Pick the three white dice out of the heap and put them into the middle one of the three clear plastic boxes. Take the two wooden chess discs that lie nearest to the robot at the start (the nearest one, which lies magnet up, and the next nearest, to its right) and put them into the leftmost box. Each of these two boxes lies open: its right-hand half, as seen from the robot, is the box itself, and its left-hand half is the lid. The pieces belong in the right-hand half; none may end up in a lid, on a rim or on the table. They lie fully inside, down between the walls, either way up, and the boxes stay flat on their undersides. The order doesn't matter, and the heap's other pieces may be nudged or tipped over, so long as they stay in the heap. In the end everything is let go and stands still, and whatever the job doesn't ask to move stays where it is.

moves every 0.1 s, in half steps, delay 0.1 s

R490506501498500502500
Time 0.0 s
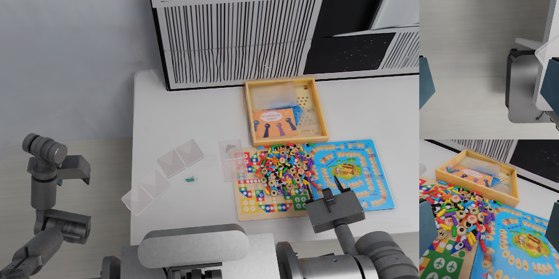C563 R587774352490538592593470522082e609749224 L383771351500600502600500505083e381745308

R482508504496502502500
R455524508487504505483
R433538510481506510483e498536558
R414550514472508517465e488550585
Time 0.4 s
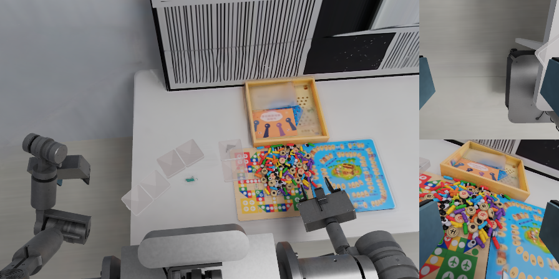C563 R579780353491546589595476522070e606753229 L383771351500600502600500505083e381745308

R404560517464510519470
R406564517466510521476
R420568514470510519487e445532573
R449566509481508512494e475516546
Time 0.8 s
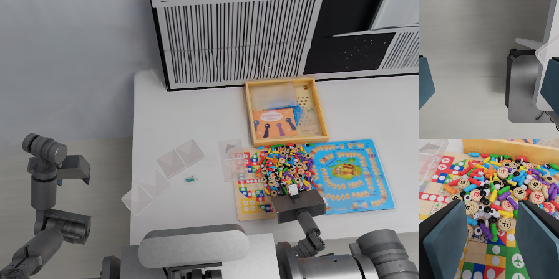C563 R560795355490566574598495518033e597763246 L383771351500600502600500505083e381745308

R473558505491502505500
R490544499
R498526502
R502510500
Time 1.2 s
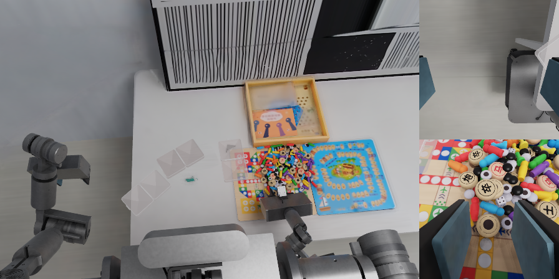C563 R554806356488571569599500516030e594765251 L383771351500600502600500505083e381745308

R502500500
hold
hold
R504498500
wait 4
R498510500
R496522500
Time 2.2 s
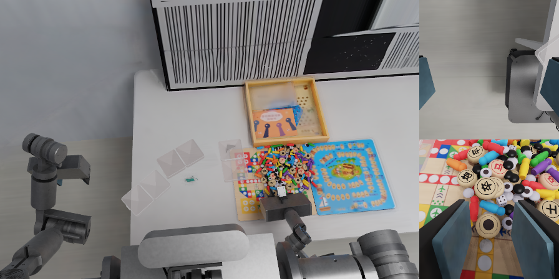C563 R554807356488571570599500516030e594765251 L383771351500600502600500505083e381745308

R498524498
R500518500
R499510506
R499502512
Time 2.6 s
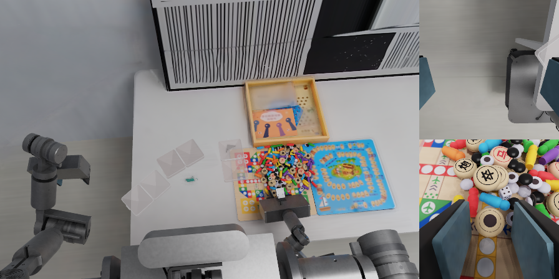C563 R554811356489571570599500516030e594765251 L383771351500600502600500505083e381745308

R499500514
R497500514
R497500508500500500488
R500498502500500500488
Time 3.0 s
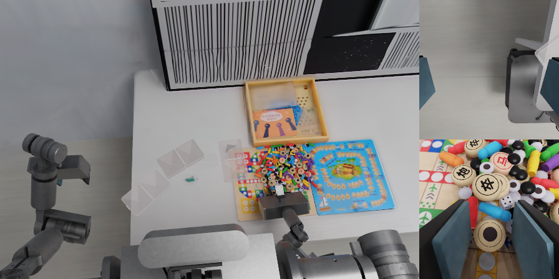C563 R553811358488571570599500516027e593765253 L383771351500600502600500505083e381745308

R500498500500500500494
R500500500500500500495
R500502500500500500495
R500500500500500500495
R500488500500500500505
R500478500
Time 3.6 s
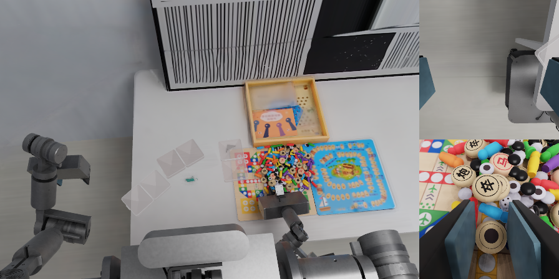C563 R553811359489571570599500516023e593766253 L383771351500600502600500505083e381745308

R484460502502498500500
R466446503502494500500
R423452507502486502500
R391462509504482504500
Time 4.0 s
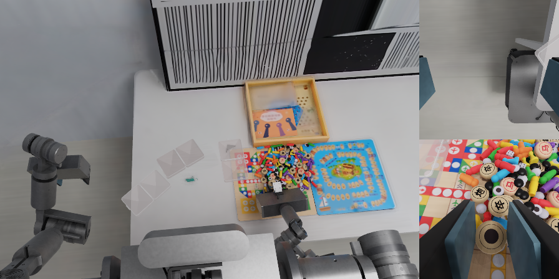C563 R548802359486571570598500520023e590766256 L383771351500600502600500505083e381745308

R374474510506478505500e469506553
R370482512506474503500e476506564
R372486512506472503500
R368486511506470505500
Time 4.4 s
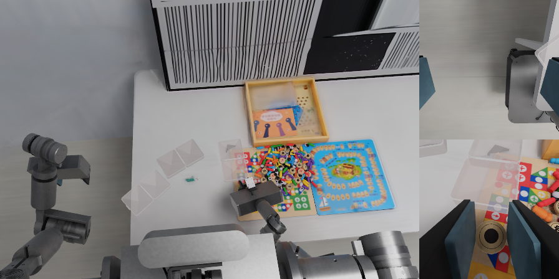C563 R521798361472568568593501536023e583767267 L383771351500600502600500505083e381745308

R368492511506468505500
R370492512508468503500e476492580
R370494512508470503500e475486588
R372498514508470503500
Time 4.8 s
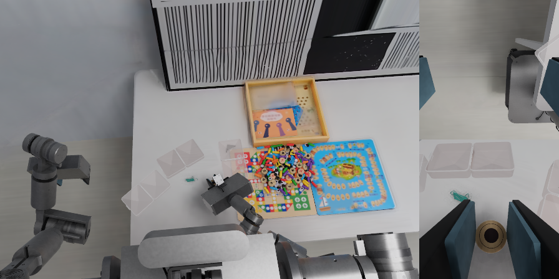C563 R493796362455564562582502557023e575766280 L383771351500600502600500505083e381745308

R370498512506470503500
R372500510506472503500
R370504512506474505500e439456572
R370508512506476503500e429446571
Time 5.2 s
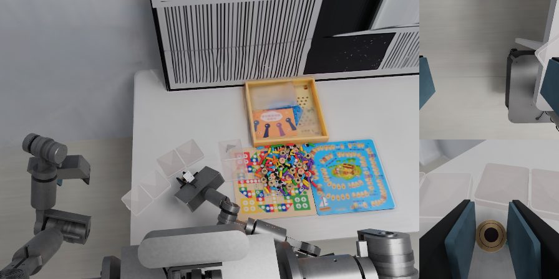C563 R465797364440560553568502574022e564759295 L383771351500600502600500505083e381745308

R390516513506480501500
R403522509504486500500
R445526507504492500500
R483528514506494497500e474458538
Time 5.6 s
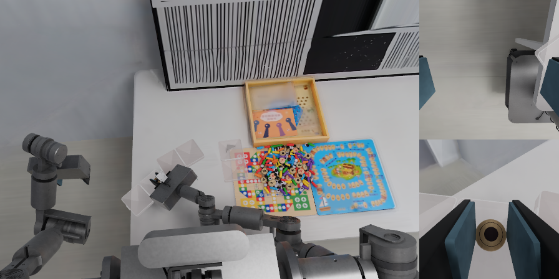C563 R443801365433557546558502582022e551747308 L383771351500600502600500505083e381745308

R497518506
R500502504
hold
hold
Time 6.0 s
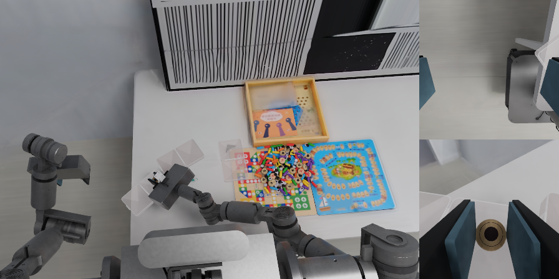C563 R441804366432557546556500583022e548742313 L383771351500600502600500505083e381745308

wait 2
R496510496
R495520491
R497520494
R498520498
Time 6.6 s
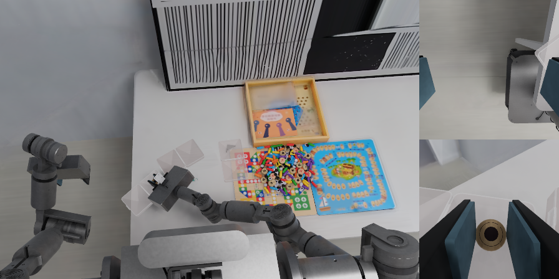C563 R441806365432557546557501582022e546741314 L383771351500600502600500505083e381745308

R500514500502500498514
R502506504504498498507
hold
hold
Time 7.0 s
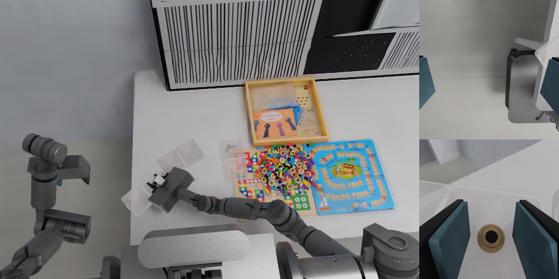C563 R440808365432557547556500583031e544738315 L383771351500600502600500505083e381745308

hold
hold
hold
R498486500
R500474500
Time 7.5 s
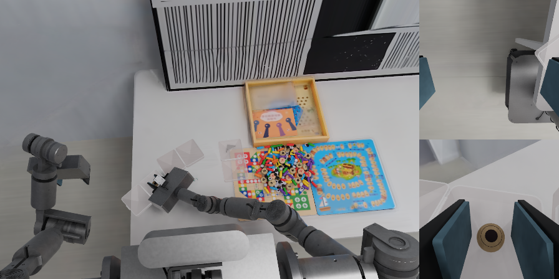C563 R440808365432557546556500583030e545737317 L383771351500600502600500505083e381745308

R518450502498504500500
R536432501498508498500
R578444506496514496500
R610462503494518497500
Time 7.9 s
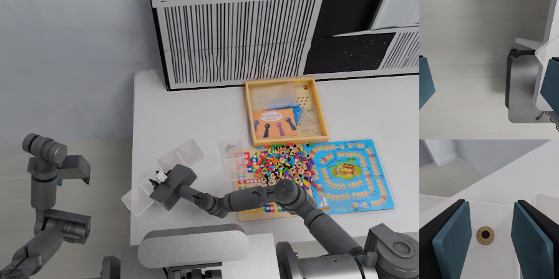C563 R446798365435558549560500580030e552729328 L383771351500600502600500505083e381745308

R626478504492522497500e614530529
R628486504490524495500e612548507
R631498499488528495500
R629496500490530495500
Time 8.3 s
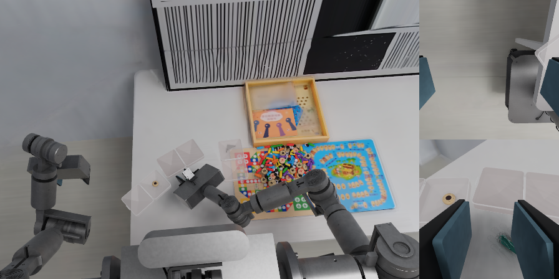C563 R473793365446563556573502568030e573732335 L383771351500600502600500505083e381745308

R627500500488530495500
R629500500488530495500e583538476
R629502500488532495500e584544466
R629506496488532495500
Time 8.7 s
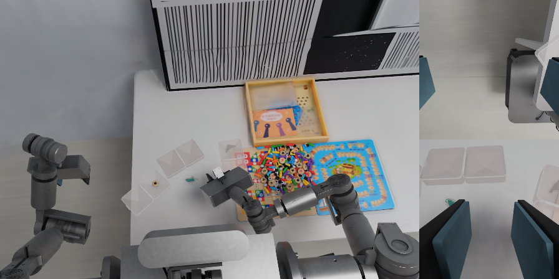C563 R500792366462570561587503550030e590737334 L383771351500600502600500505083e381745308

R629504498488532495500
R629506500488532495500
R629508500490530495500e576522457
R629508498490528495500e577524447
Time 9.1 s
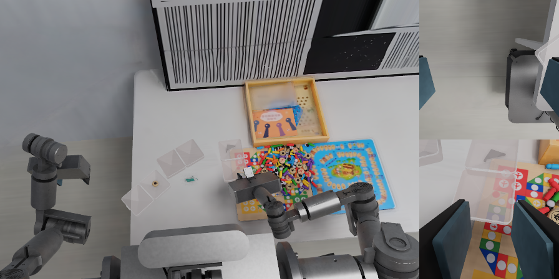C563 R528793366480576562596503527030e605740328 L383771351500600502600500505083e381745308

R629514496490528495500
R629514498492526495500
R625520498492522497500
R619524499492518497500e579498435
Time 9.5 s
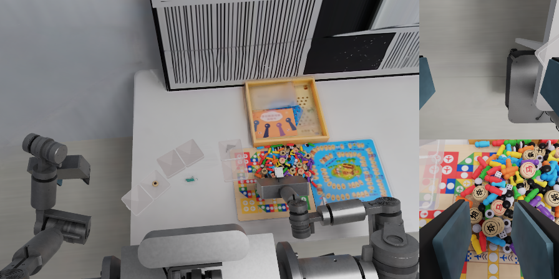C563 R555796365494580560600501508030e621742319 L383771351500600502600500505083e381745308

R582540500496512496500e548512440
R545556496496508498500
R516544498
R504528500
